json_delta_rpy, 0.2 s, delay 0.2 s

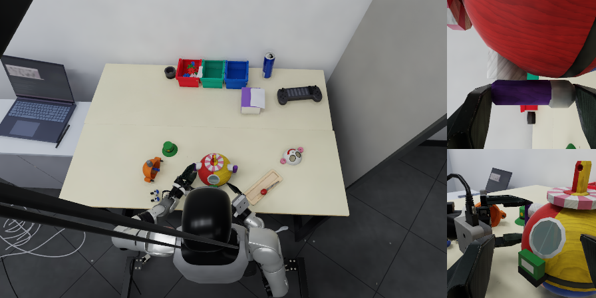R 202 -17 133, 70 71 8, 71 -70 0, 64. L 308 99 85, 85 -52 -2, -4 -2 -100, 59. Camera -110 -47 1058, 47 3 -88, 2 -100 -2

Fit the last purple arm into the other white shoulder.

{"left": {"position": {"x": 0.5, "y": 0.3, "z": 0.2}, "grip": 0.87}}
